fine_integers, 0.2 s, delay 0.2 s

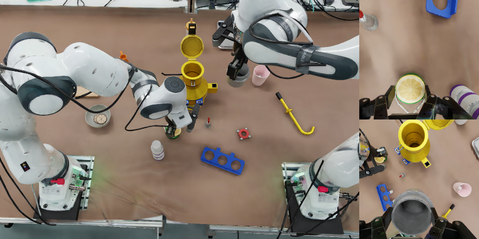R 300 -171 364, 0 -1 -100, 83 -56 1, 70. L 210 63 44, -3 1 -100, -96 26 3, 57. Camera -285 17 1158, 44 2 -90, 3 -100 -1
30024,-17088,36410,27587,14751,-102,7045,20951,6317,4351,18940,-24818,-413,5651

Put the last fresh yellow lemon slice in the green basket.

30040,-17070,36406,27591,14751,-110,3021,21158,6804,4555,19073,-24906,-63,4455
